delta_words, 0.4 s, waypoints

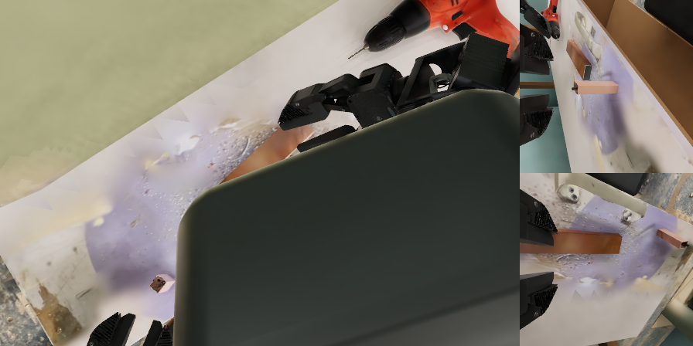R 50 724 175, -71 70 -10, -59 -50 63, 31. L -145 695 -73, 21 55 81, -97 0 25, 23. Camera 824, 0 99 17, 100 0 0

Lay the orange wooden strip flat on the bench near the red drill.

done
